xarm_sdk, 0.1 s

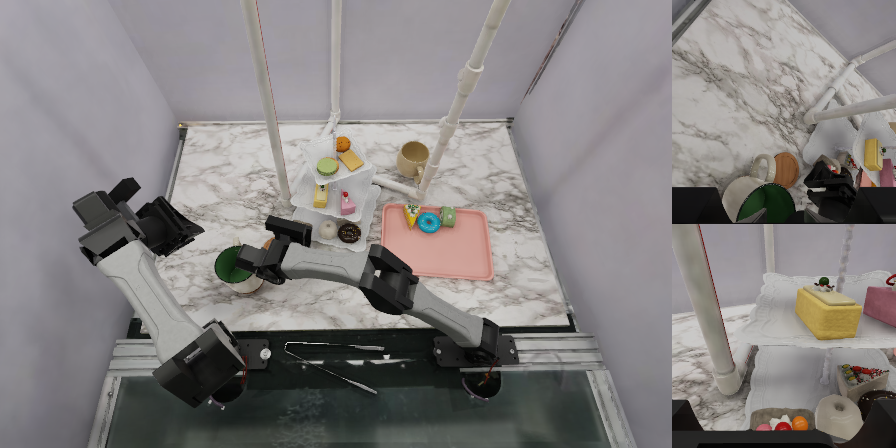R 313 132 67, 93 -27 -24, -29 -96 -3, 45. L 210 344 243, 68 -23 -69, 31 -77 56, 32. Camera -167 42 961, 49 -1 -87, -1 -100 0
right.set_servo_cartesian([312.5, 132.2, 66.9, -174.1, -76.0, -22.5])
right.set_gripper_position(514)
left.set_servo_cartesian([210.3, 344.0, 242.6, 141.2, -27.1, 42.0])
left.set_gripper_position(368)

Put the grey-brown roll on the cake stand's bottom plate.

right.set_servo_cartesian([325.6, 128.8, 49.3, -176.1, -76.8, -21.0])
right.set_gripper_position(441)
left.set_servo_cartesian([210.5, 344.0, 242.7, 141.2, -27.1, 42.0])
left.set_gripper_position(371)
